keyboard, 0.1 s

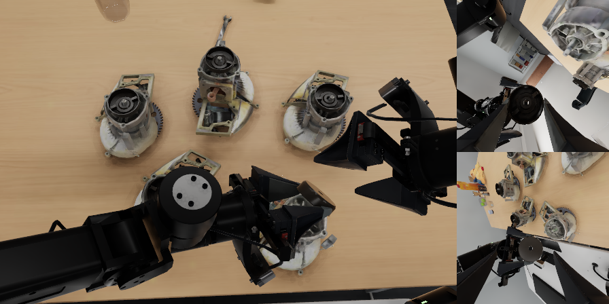R 150 443 172, -65 75 12, 73 66 -16, 87. L 114 482 155, 95 20 24, -32 58 75, 51. Camera 709, 1 91 42, 100 -1 0

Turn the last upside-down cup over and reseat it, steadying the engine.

R> d3 r4 s1 i7 q6 j1 L> a3 f3 s3 k6 q3 l2 x40
